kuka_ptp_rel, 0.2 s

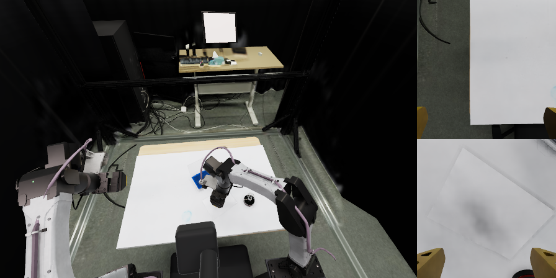R joints 40 113 88 -61 -2 -20, 292 -54 88, 4 8 -100, 87 -49 -1, 69. L joints 14 77 98 -84 7 12, 273 358 321, 47 -1 -88, 0 -100 1, 94. Camera -49 19 865, 67 -5 -74, -9 -100 -2

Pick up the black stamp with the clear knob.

R: PTP_REL {A1 -1.47, A2 -5.73, A3 -6.65, A4 4.26, A5 0.32, A6 3.21}
R: GRIP(61.9)
